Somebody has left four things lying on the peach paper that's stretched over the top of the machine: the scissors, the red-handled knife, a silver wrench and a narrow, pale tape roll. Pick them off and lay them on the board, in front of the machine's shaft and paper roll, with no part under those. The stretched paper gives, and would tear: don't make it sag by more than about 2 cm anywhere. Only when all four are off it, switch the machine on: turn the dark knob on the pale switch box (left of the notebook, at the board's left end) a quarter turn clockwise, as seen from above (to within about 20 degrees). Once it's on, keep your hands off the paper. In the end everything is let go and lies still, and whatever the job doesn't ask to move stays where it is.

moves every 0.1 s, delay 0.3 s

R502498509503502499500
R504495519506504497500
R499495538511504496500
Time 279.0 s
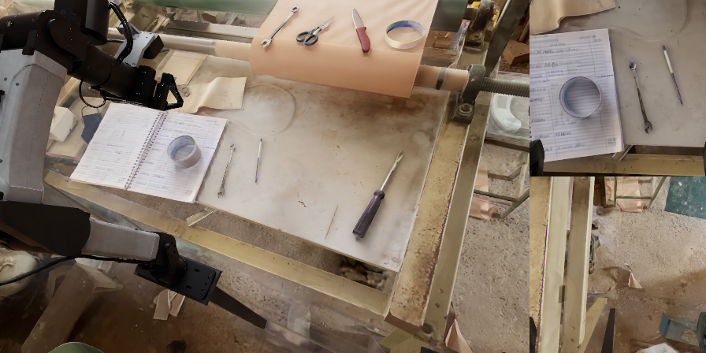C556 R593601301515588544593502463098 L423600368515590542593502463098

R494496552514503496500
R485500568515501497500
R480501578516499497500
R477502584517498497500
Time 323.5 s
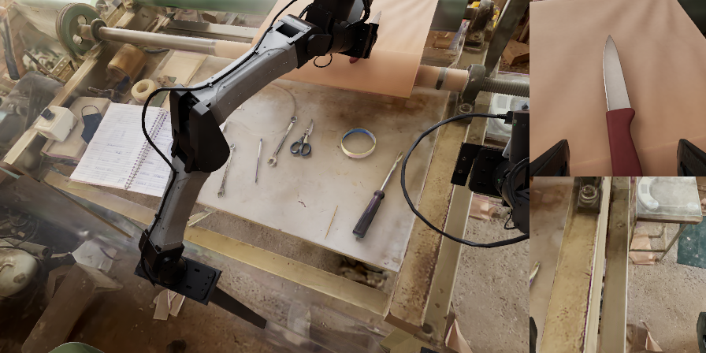C556 R574627324526568568593501463098 L529619413548554569582500443066

L501513499
L501506500
hold
hold
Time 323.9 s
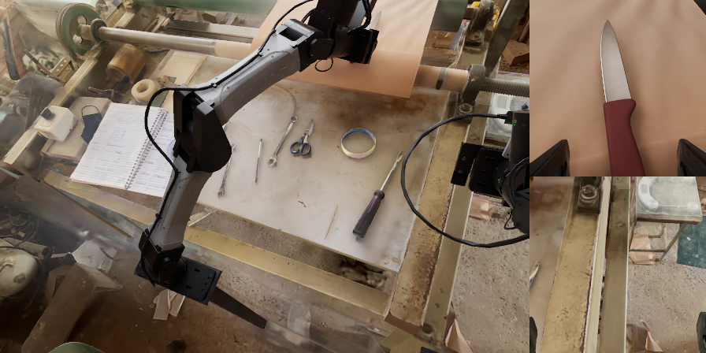C556 R574627324526568568593501463098 L530624413547556568582501442067

hold
hold
hold
hold
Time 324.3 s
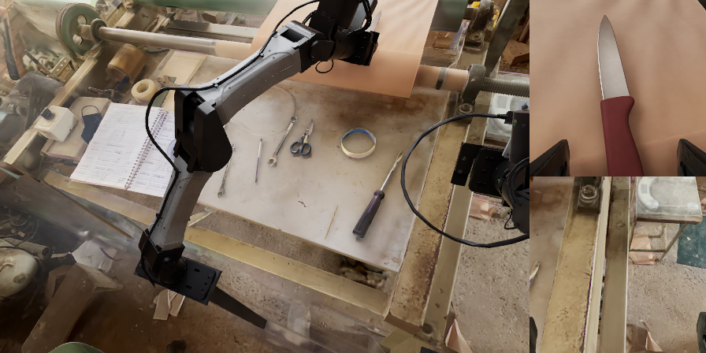C556 R574627324526568568593501463098 L530624414548556567581500442067

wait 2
L497507499499499503483
L495515497497499505483
L493522494495500507472
L491528492493500509481
L492524493493500508483
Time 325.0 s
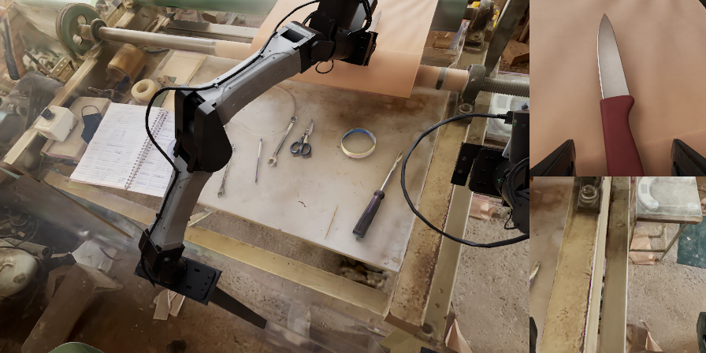C556 R574627324526568568593501463098 L530625413548557567581501442055

L493524491493500508493
L493524491493500508490
L494524490493501507493
L496522491494501506490
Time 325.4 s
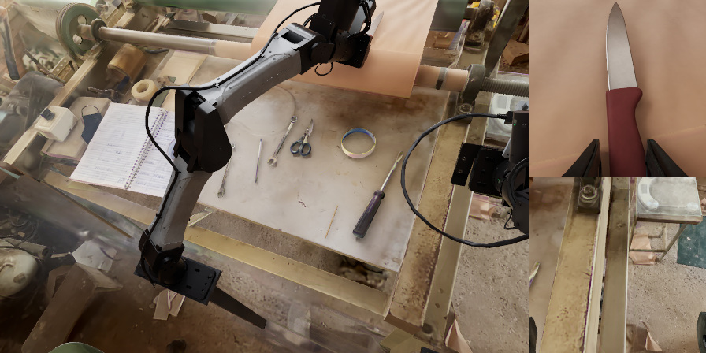C556 R574627324526568568593501463098 L529627414546558567582502443027

L498520492494501505492
L497514491495501505480
L496508490495501504480
L497482493500500500480
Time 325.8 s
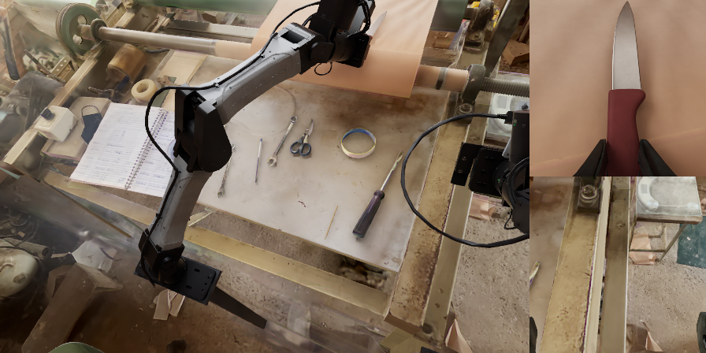C556 R574627324526568568593501463098 L529627414545558568582502443020

L498455495504499495490
L486441479506495492490
L474429463508491490490
L456444439505488493490
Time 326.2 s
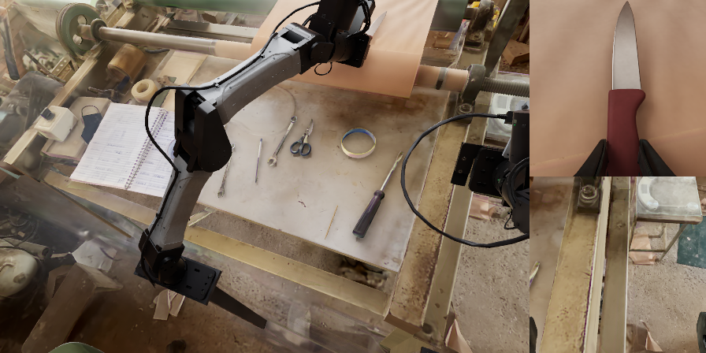C556 R574627324526568568593501463098 L528626414545558567582502443020

L453446424505487494490
L452454419505487493490
L451464423505485492490
L461481431506487489490
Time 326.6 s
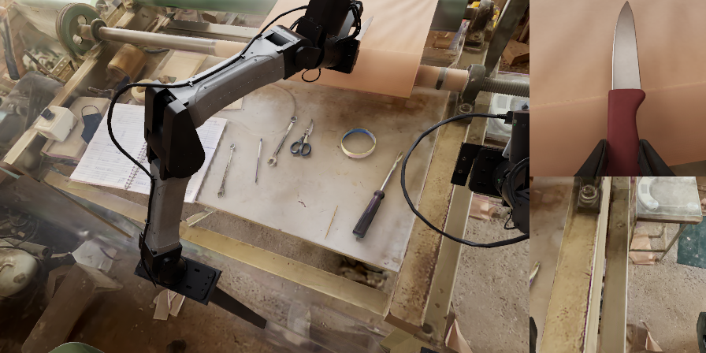C556 R574627324526568568593501463098 L519621402540560570586503448020

L471493438507490486490
L484518456507494486490
L491538473506496487490
L496554491505496490490
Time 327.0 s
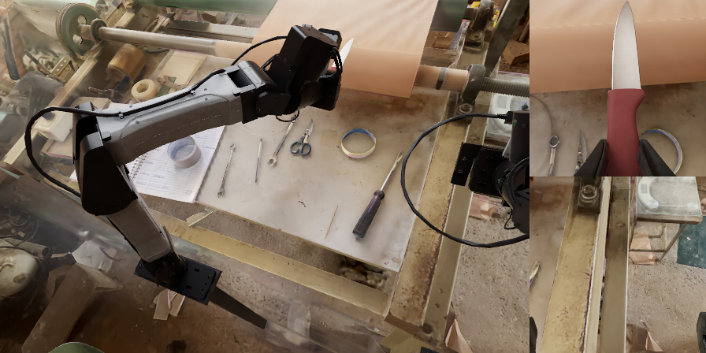C556 R574627324526568568593501463098 L506617374537557573589502454020

L498561501505496491490
L503556503505496492490
L503556503504497495490
L503543502503497496490
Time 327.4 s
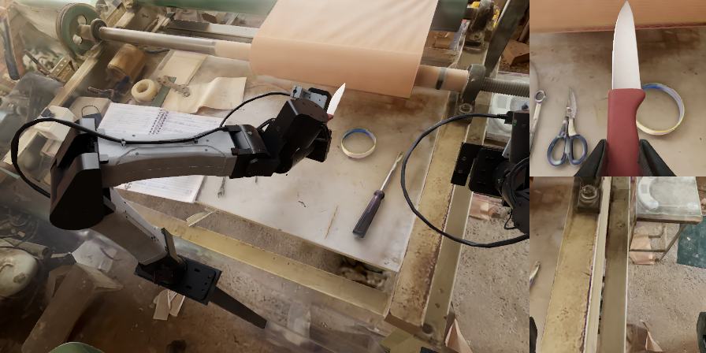C556 R574627324526568568593501463098 L500638363537556574589500455020

L502532503503498496490
L503517503503498495490
L503509503503498495490
L503505502503498497490
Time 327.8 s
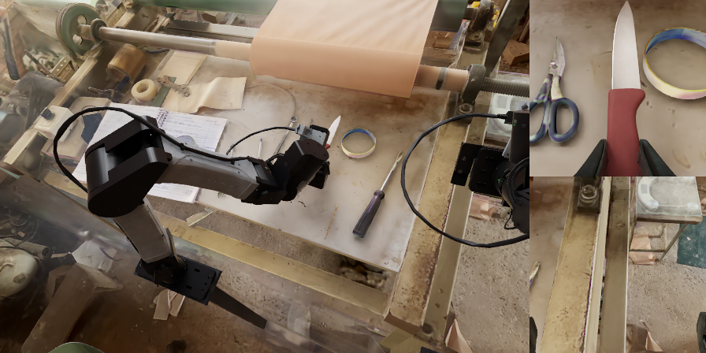C556 R574627324526568568593501463098 L498661362535558573590503455020

L501506501502498499490
L500503500
hold
L499496501502498499534
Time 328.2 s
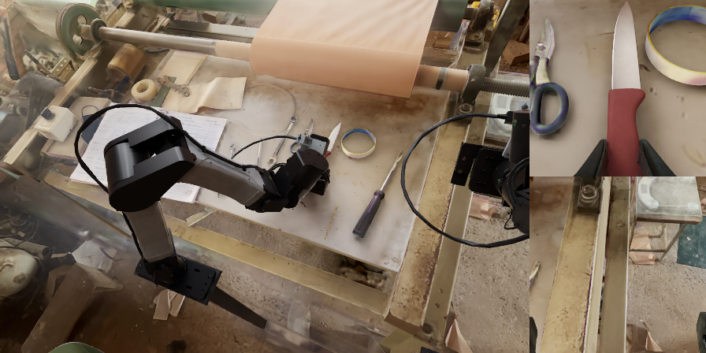C556 R574627324526568568593501463098 L498669362536557574590501456020

L499496501502498499534
L498496501502498500527
L498497500
L498498501
